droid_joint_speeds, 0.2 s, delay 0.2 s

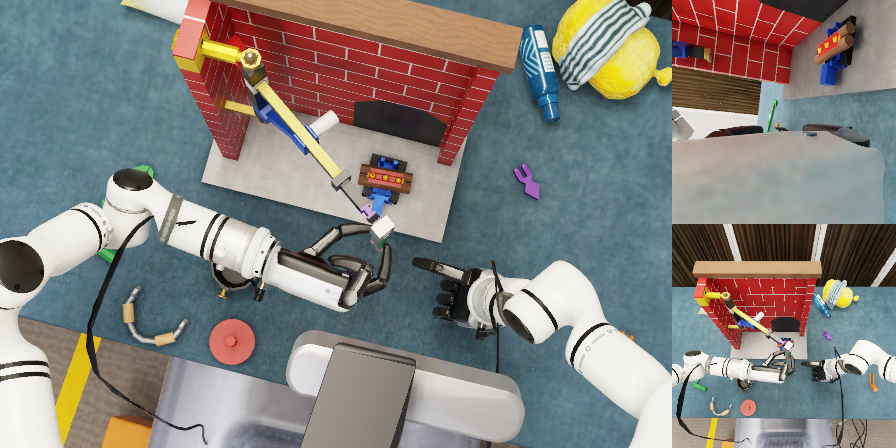R joints 69 -68 24 -88 104 41 -35, 384 -98 117, 36 89 -27, 10 -33 -94, 36, tips -13 71 129, -12 129 135, -17 90 80, -35 89 75, -54 94 72. L joints -63 -84 -15 -60 -36 -79 -119, 378 -32 292, 76 -60 -25, -62 -78 0, 17, tips 20 75 128, 23 116 133, 24 86 78, 40 87 71, 58 93 65. Camera 195 -17 1360, 17 4 -98, 21 -98 0

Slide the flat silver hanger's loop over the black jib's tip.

[0.00, 0.00, 0.00, 0.00, 0.00, 0.00, 0.00, 0.58, 0.000, 0.000, 0.000, 0.000, 0.000, 0.000, 0.000, 0.000, 0.000, 0.000, 0.000, 0.000, 0.000, 0.000, 0.000, 0.01, -0.01, 0.01, 0.12, 0.01, -0.10, -0.05, 1.00, 0.000, 0.000, 0.000, 0.000, 0.000, 0.000, 0.000, 0.000, 0.000, 0.000, 0.000, 0.000, 0.000, 0.000, 0.000]
